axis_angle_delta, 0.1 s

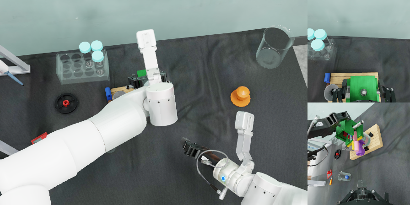R 426 -50 134, 72 51 -47, 5 -71 -70, 0. L 623 31 157, 71 7 -70, 10 -100 0, 64. Camera 86 69 1083, 44 -5 -90, -11 -99 0

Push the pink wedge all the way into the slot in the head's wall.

right position: 0.0 0.0 0.0
left position: 0.3 0.1 -0.3; rotation: 0.88 -0.44 0.20 0.2; gripper: 6.5
